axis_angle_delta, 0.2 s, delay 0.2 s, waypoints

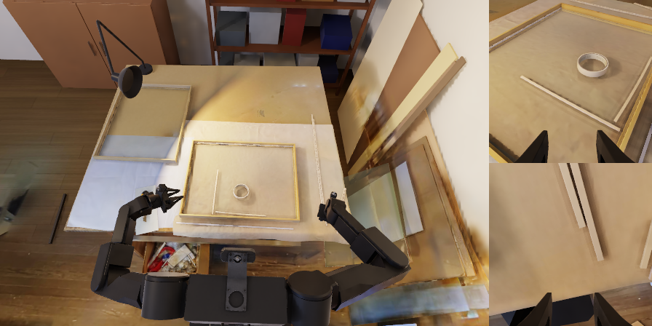R 392 -392 66, 1 3 -100, -30 -95 -3, 29. L 448 282 186, 51 -79 -35, -84 -54 0, 33. Camera -96 -19 1330, 53 1 -85, 3 -100 1

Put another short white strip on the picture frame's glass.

right position: -0.4 -5.0 0.5; rotation: -0.38 -0.16 -0.91 1.4; gripper: 3.0
left position: 0.0 -0.1 0.1; rotation: -0.91 -0.22 -0.36 0.1; gripper: 3.5
